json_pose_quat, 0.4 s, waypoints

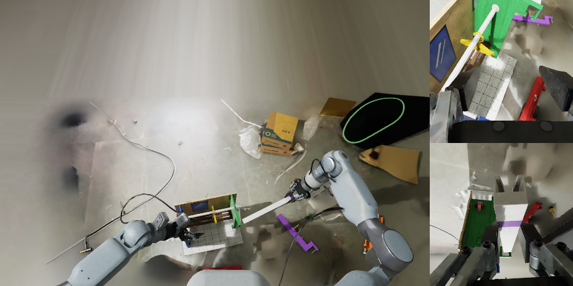R 477 -279 292, -21 48 -85, -92 -40 0, 21. L 358 105 289, 26 -69 -68, -81 -53 23, 70. Camera 41 14 1564, 50 2 -87, 1 -100 -2
{"right": {"position": [0.477, -0.279, 0.292], "rotation": [0.151, -0.805, 0.527, 0.227], "gripper": 0.021}, "left": {"position": [0.358, 0.105, 0.289], "rotation": [0.279, 0.827, -0.394, 0.288], "gripper": 0.070}}

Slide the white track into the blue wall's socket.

{"right": {"position": [0.477, -0.282, 0.291], "rotation": [0.149, -0.803, 0.530, 0.227], "gripper": 0.000}, "left": {"position": [0.360, 0.079, 0.287], "rotation": [0.261, 0.785, -0.481, 0.291]}}
